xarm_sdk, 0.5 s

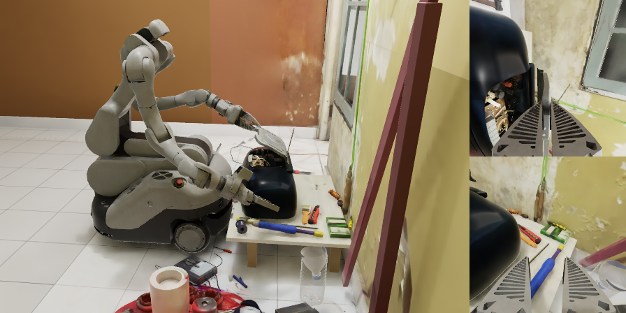R 547 -326 308, 80 33 -51, 46 -88 15, 66. L 463 183 484, 87 -29 -41, 44 7 89, 13. Camera 549 -1830 1065, -9 93 -34, 99 10 0
right.set_servo_cartesian([546.6, -326.4, 307.6, 163.2, -58.0, 41.9])
right.set_gripper_position(467)
left.set_servo_cartesian([462.9, 182.7, 483.9, 114.5, 11.1, 76.7])
left.set_gripper_position(94)

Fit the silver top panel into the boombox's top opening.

right.set_servo_cartesian([546.5, -326.7, 307.6, 163.3, -58.0, 41.8])
right.set_gripper_position(463)
left.set_servo_cartesian([464.0, 181.7, 458.4, 114.4, 10.6, 76.5])
left.set_gripper_position(0)
